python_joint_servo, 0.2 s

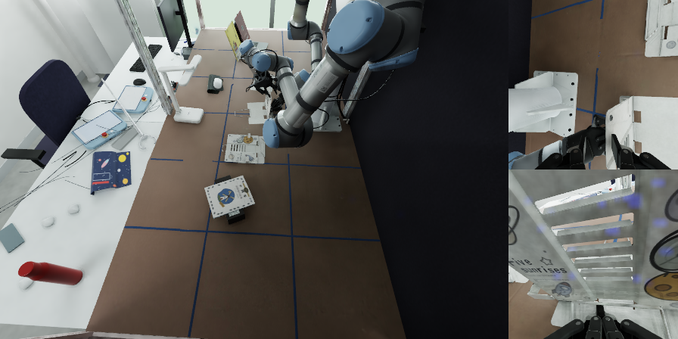R joints 1 -62 87 -41 48 69, 314 -11 18, 68 36 -64, 25 -93 -26, 0. L joints -32 -142 -97 -61 -138 -155, 306 27 191, -47 -3 -88, 88 7 -47, 41. Camera 375 1096 1008, 2 -55 -84, -100 -3 0
right.servo_j([0.010, -1.083, 1.522, -0.715, 0.831, 1.208])
right.gripper.move(0.000)
left.servo_j([-0.562, -2.477, -1.689, -1.071, -2.409, -2.700])
left.gripper.move(0.041)

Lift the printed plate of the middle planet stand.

right.servo_j([0.009, -1.085, 1.521, -0.718, 0.831, 1.208])
left.servo_j([-0.556, -2.476, -1.697, -1.069, -2.408, -2.706])
left.gripper.move(0.040)
